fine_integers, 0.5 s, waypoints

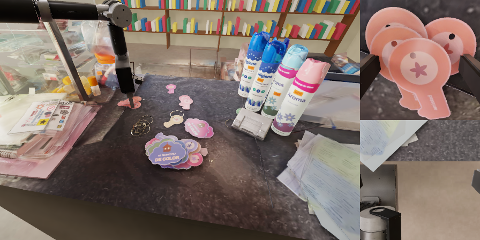R 246 -490 346, 28 -1 -96, 0 -100 1, 82. L 653 285 17, 1 0 -100, -91 -42 -1, 60. Base. Head 9 41. Camera 140 13 394, 74 12 -66, 16 -99 0
24552,-48991,34629,31036,65,4415,8200,65331,28475,1694,-26376,16933,-87,5976,0,0,0,1585,7213

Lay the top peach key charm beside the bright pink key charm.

24555,-48978,34647,31023,61,4408,8200,65370,28488,1732,-26402,16887,-102,4028,-15,-2,-6,1584,7201
